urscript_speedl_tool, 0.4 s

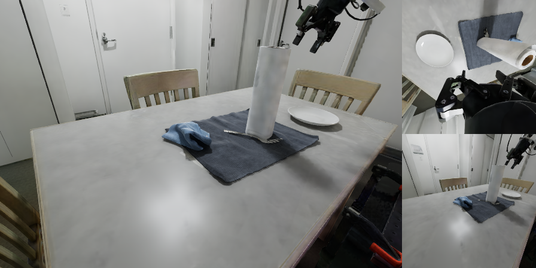R 338 31 692, -30 95 10, -89 -24 -40, 88. Camera 310, 2 46 89, 100 -5 0

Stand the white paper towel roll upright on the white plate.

speedl(in_tool([-0.003, 0.139, -0.025, 0.23, 0.22, -0.30]), a=5)
rq_move(0)
